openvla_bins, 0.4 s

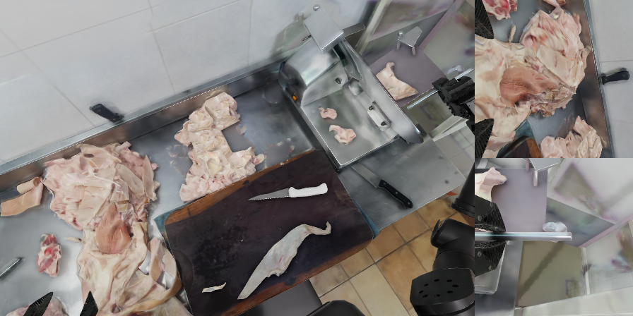R 616 -210 846, 24 -33 91, 60 79 13, 11. L -417 330 714, -1 -55 84, 100 -2 -1, 95. Camera 964, 0 -38 -93

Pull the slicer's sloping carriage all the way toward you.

131 133 126 128 128 128 21 128 128 128 128 128 128 255
